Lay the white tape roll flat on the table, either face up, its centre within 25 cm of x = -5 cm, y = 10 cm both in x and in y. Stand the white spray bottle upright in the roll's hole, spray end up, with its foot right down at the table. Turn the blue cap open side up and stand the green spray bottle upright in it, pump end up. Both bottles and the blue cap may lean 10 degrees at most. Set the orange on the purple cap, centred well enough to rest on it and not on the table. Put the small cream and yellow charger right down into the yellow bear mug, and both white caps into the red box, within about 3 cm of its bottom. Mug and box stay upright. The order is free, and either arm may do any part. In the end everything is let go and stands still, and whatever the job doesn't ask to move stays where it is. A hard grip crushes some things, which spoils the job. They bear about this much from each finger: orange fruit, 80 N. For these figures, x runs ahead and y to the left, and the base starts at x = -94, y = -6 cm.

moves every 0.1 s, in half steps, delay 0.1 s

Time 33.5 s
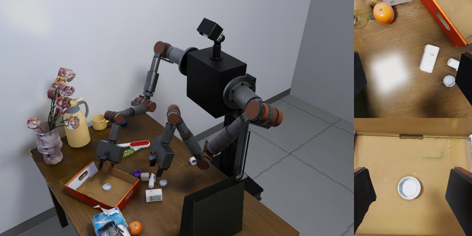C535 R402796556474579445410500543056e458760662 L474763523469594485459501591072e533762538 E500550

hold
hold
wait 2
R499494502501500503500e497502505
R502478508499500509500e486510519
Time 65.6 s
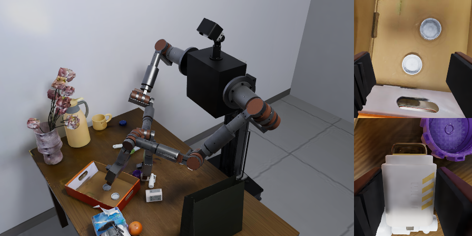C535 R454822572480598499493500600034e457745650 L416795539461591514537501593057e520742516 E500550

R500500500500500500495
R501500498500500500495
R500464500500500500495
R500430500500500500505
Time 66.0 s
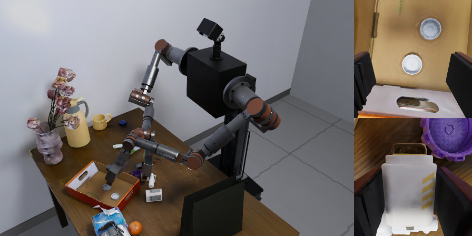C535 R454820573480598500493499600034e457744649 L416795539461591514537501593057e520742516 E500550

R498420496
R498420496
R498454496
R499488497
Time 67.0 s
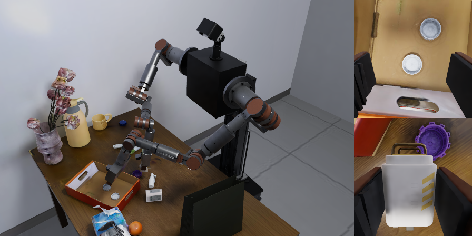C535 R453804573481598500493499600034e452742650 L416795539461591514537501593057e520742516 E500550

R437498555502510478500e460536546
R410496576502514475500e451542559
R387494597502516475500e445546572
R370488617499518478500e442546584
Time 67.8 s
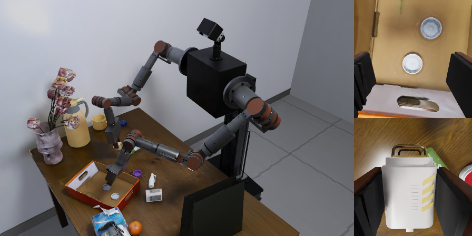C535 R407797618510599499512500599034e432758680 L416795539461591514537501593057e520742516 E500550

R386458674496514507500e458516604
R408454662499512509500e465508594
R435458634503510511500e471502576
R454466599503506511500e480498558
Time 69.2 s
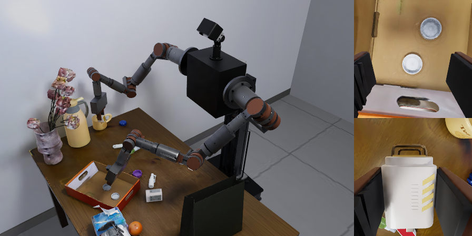C535 R374790674496600497522504598034e423764716 L417795539461591514537501593057e520742516 E500550

R434546664514496523500e534516623
R461526615512498515500e524506582
R489508547506500506500e510502532
R501502510
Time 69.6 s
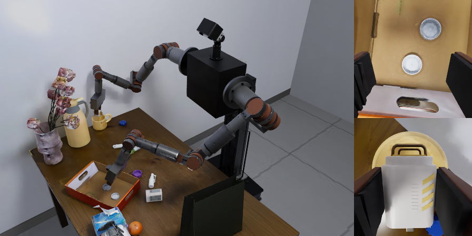C535 R363798703482598504520500598034e429767737 L416795539462591514537501593057e520742516 E500550

hold
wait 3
R494502494
R489508488
R494516491
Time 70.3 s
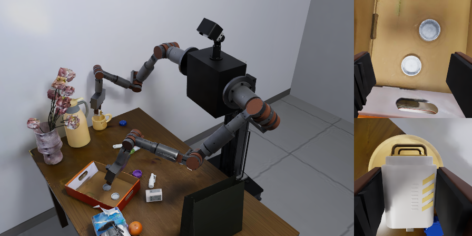C535 R362798703481598504520500598034e429767738 L416795540462591514538501593057e519742516 E500550

R499524497
R500528500
R502528501
R502526501
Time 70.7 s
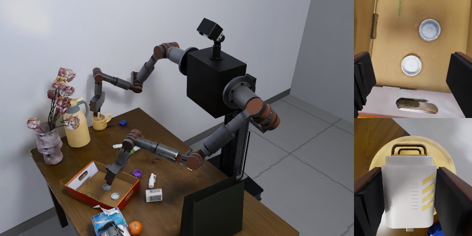C535 R361803702481598504521500598034e431769737 L416795540462591514538501593057e519742516 E500550

R502524501
R502524501
R500516500
R501512498
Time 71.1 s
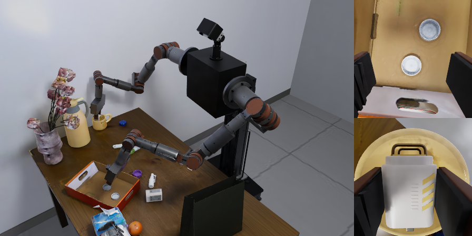C535 R361808702481598504521500598034e433770737 L416795540462591514538501593057e519742516 E500550

R500516500
R502516501
R502514501
R500512500
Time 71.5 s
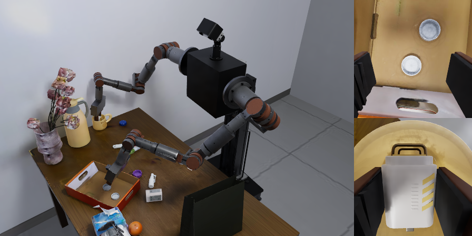C535 R361811702481598504521500598034e434771737 L416795540462591514538501593057e519742516 E500550

R500512500
R502512501
R502510501
R500508500
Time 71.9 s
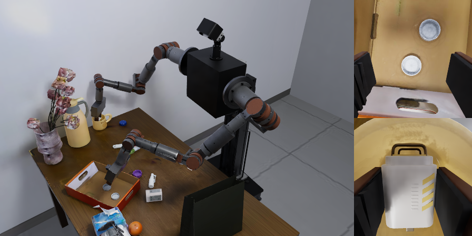C535 R361814702481598504521500598034e435771737 L416795540462591514538501593057e519742516 E500550

R500506500
R500506500
R500506500
R500506500
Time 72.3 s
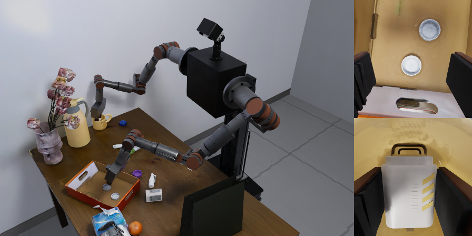C535 R361815702481598504521500598034e436772737 L416795540462591514538501593057e519742516 E500550

R500506500
R502504501
R502504501
R500504500
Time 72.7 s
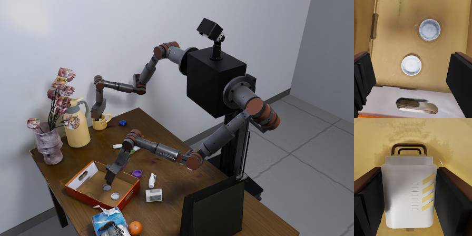C535 R361816702481598504521500598034e436772737 L416795540462591514538501593057e519742516 E500550

R500504500
R500504500
R500504500
R501506498
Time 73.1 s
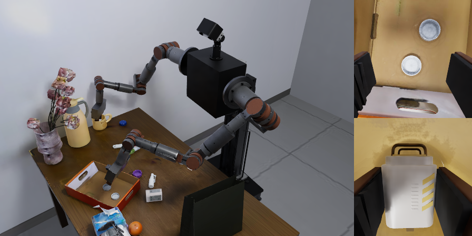C535 R361817702481598504521500598034e437772737 L416795540462591514538501593057e519742516 E500550

R500504500
R500504500
hold
hold
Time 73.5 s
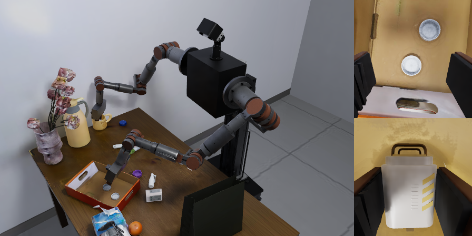C535 R361818702481598504521500598034e437772737 L416795540462591514538501593057e519742516 E500550

hold
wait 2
R500500500500500500514
R500500500500500500507
hold
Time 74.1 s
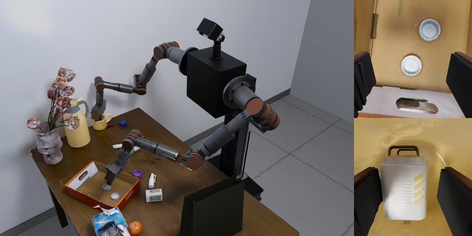C535 R361818702481598504521500598043e437772737 L416795540462591514538501593057e519742516 E500550

hold
hold
hold
hold
R500452500
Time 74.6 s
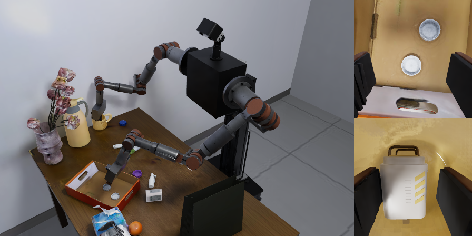C535 R361818702481598504521500598041e436772737 L416795540462591514538501593057e519742516 E500550

R500406500
R494390499
R496390500
R494436499
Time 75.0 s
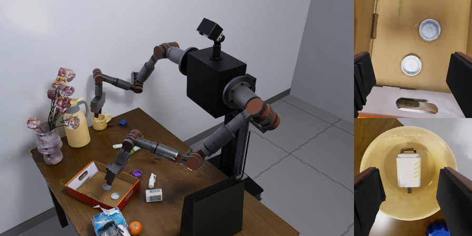C535 R362801702483598505520499598041e430768737 L416795540462591514538501593057e519742516 E500550

R494484499
hold
hold
L501492498502496501500e502506504
L502470489501486506500e512522515
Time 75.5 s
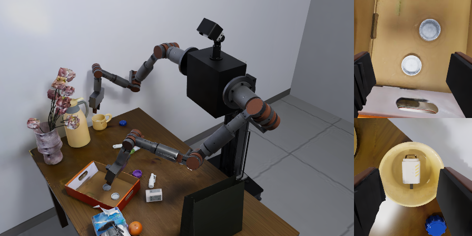C535 R361795702481598504520500598041e427766736 L416795539462591514537501593057e520743517 E500550

L508446472503474511500e523542528
L519436446506460513500e532552539
L535444421507450511500e536552541
L544460417506454509500e532544536
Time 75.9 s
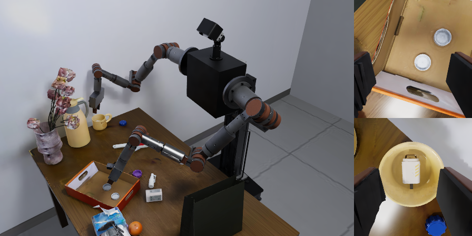C535 R361795702481598504520500598041e427766736 L419784529452588505513501599057e524751522 E500550

L533476443506470506500e521526523
L515494479503488502500e508510510
L502498497
hold
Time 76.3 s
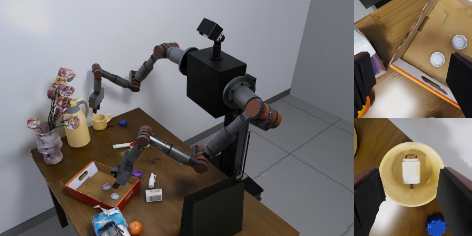C535 R361795702481598504520500598041e427766736 L425779519449586498494498600057e529757526 E500550

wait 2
L507512488502494501500e508510505
L529546454503476502500e533534518
L563586414503458499500e559558534
L597612389499448497500e578566546
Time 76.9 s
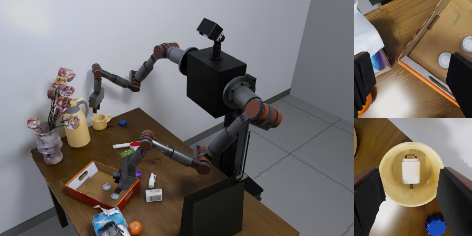C535 R361795702481598504520500598041e427766736 L429786512448585493482497598057e534761529 E500550

L624620384499446494500e587564549
L625604401497452493500e579550544
L588566437496470495500e552530530
L539528479499490497500e520510513
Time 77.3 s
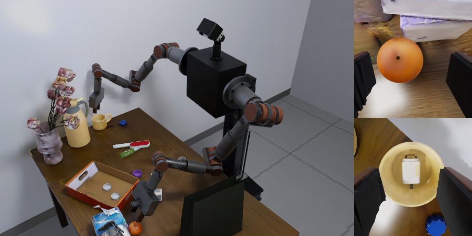C535 R361795702481598504520500598041e427766736 L453808489457586473447500585057e549773538 E500550

L508504498
hold
hold
hold
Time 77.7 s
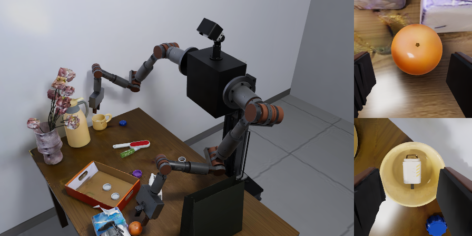C535 R360795701481598504520500598041e427766736 L456810487458586472445501583057e552774539 E500550

L493510500500500500516
L486520500500500500516
L486520500e508502458
L488518500e511504445
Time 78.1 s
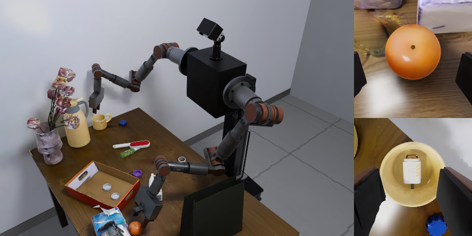C535 R360795701481598504520500598041e427766736 L454812488458586472445500583072e552774538 E500550

L489512498
L493514496
L493514496e505498465
L493512496e506498457
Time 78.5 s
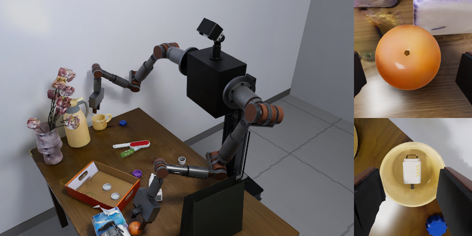C535 R360795701481598504520500598041e427766736 L452815488458586472445500583072e553775532 E500550

L495510492
L496510495
L495508497
L495508497e502496471
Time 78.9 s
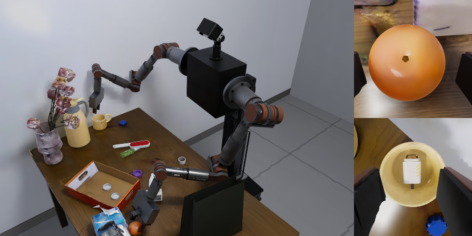C535 R360795701481598504520500598041e427766736 L451818487458586472445500584072e554775526 E500550

L497506498e504496467
L500506493
L497506498
L497504498
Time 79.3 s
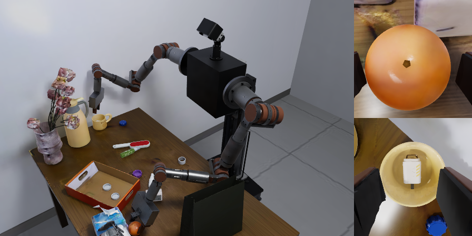C535 R360795701481598504520500598041e427766736 L450820486458586472445500584072e555775522 E500550

L498504499
L498504499e501496479
L498504499e502496478
L499504497
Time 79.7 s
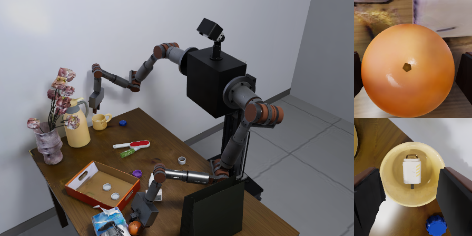C535 R360795701481598504520500598041e427766736 L450821486458586472445500583072e555774521 E500550

L498504499
L497502498
L497502498
L498504499
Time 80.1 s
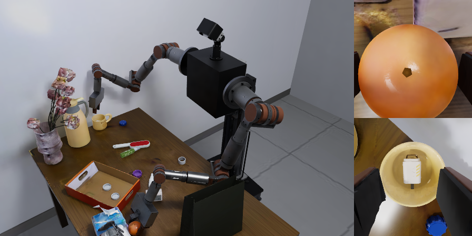C535 R360795701481598504520500598041e427766736 L449821486458586472445500584072e555774520 E500550

L498504499
L498502499e500496486
L498504499e501496484
hold
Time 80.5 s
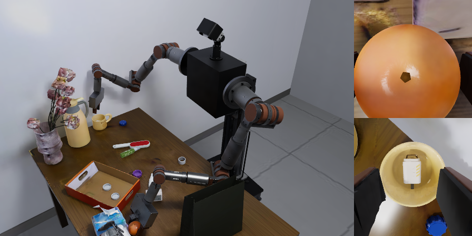C535 R360795701481598504520500598041e427766736 L449822485458586472445500583072e555774518 E500550

hold
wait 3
L500500500500500500495
L500500500500500500495
L500498500500500500491
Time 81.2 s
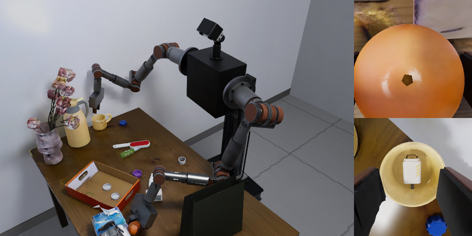C535 R360795701481598504520500598041e427766736 L449823485458586472445500584069e555774518 E500550

L500500500500500500491
L500500500500500500491
L500498500500500500491
L500500500500500500491
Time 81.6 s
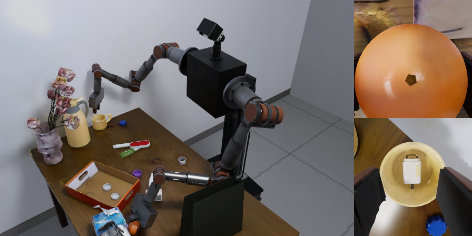C535 R360795701481598504520500598041e427766736 L449823485458586472445500584061e555774518 E500550

L500500500500500500495
L500498500500500500495
L500456500500500500495
L500416500500500500506
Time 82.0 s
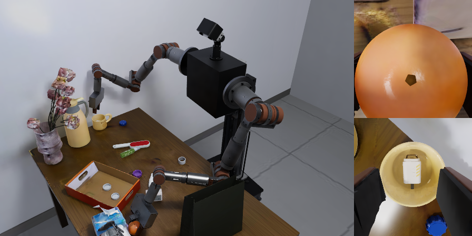C535 R360795701481598504520500598041e427766736 L449821485459587472445500583061e554773517 E500550

L496402500
L497402498
L498400499
L496400500
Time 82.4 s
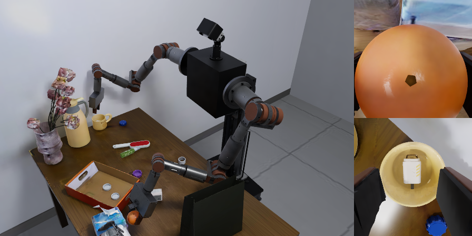C535 R360795701481598504520500598041e427766736 L449801485459587472445501583061e549770516 E500550

L497402498
L498400499
L497442501
L496484500
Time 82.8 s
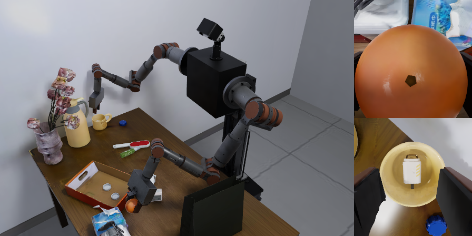C535 R360795701481598504520500598041e427766736 L449781485458586472445501583061e542764513 E500550

hold
hold
hold
L491506518498506499500e498500503
L467522571498520499500e496502514
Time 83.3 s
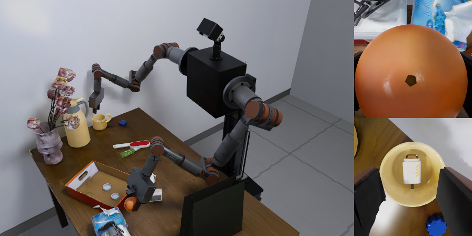C535 R360795701481598504520500598041e427766736 L448780485458586472445501584061e540763514 E500550

L445544640498536499500e492506528
L442560699497548498500e492508540
L453570742499556497500e491508549
L475574763501560498500e492508554
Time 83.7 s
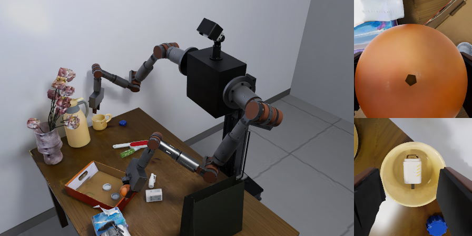C535 R360795701481598504520500598041e426766736 L437790519452586484472503596061e539765520 E500550

L503570759501558498500e495508553
L525562732501552498500e495506549
L531546680502540501500e499506539
L526528606500524500500e500502523
